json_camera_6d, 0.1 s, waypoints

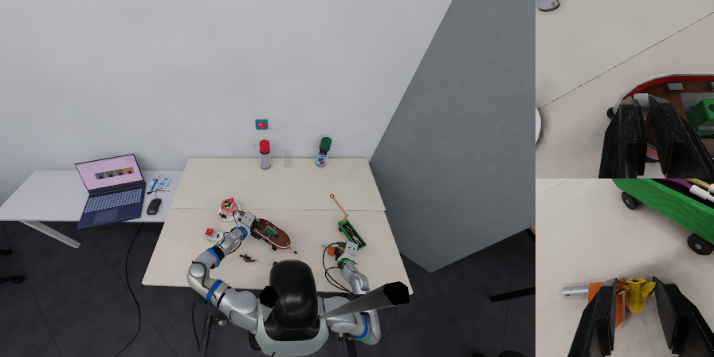R 340 335 975, 11 -22 97, 94 33 -3, 30. L -52 204 982, 51 -25 82, 81 45 -37, 11. Camera 1008, -3 -62 -78
{"right": {"position": [0.340, 0.335, 0.975], "rotation": [0.318, -0.918, -0.239, 0.942, 0.334, -0.028], "gripper": 0.030}, "left": {"position": [-0.052, 0.204, 0.982], "rotation": [0.275, -0.858, -0.434, 0.813, 0.449, -0.371], "gripper": 0.011}}

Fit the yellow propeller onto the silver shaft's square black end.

{"right": {"position": [0.310, 0.329, 0.952], "rotation": [0.190, -0.976, -0.106, 0.978, 0.178, 0.109], "gripper": 0.000}, "left": {"position": [-0.052, 0.204, 0.982], "rotation": [0.273, -0.859, -0.433, 0.810, 0.449, -0.378], "gripper": 0.000}}
